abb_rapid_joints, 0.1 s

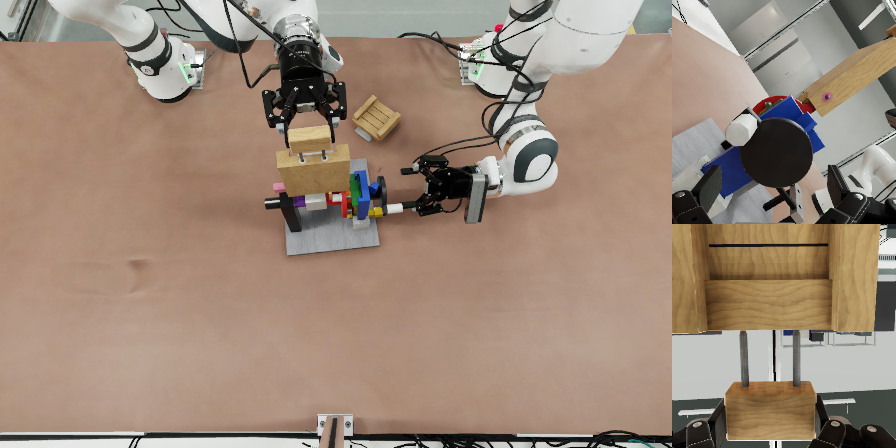R joints 35 6 25 -122 -115 118 -48, 499 -22 437, 99 13 -3, -13 99 0, 69. L joints -27 29 14 -135 -111 92 105, 462 165 169, 11 -99 0, -56 -6 83, 89. Camera 827 30 932, -34 -2 -94, 0 100 -2
T_ROB_R: MoveAbsJ [35.0,5.7,25.4,-121.8,-114.9,117.7,-47.8], vmax, fine, tool0;
T_ROB_R: g_MoveTo 68.5;
T_ROB_L: MoveAbsJ [-27.2,28.6,13.5,-134.5,-110.8,91.5,105.4], vmax, fine, tool0;
T_ROB_L: g_MoveTo 88.8;

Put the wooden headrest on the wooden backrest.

T_ROB_R: MoveAbsJ [35.1,6.4,25.4,-121.7,-115.4,117.1,-47.4], vmax, fine, tool0;
T_ROB_R: g_MoveTo 28.4;
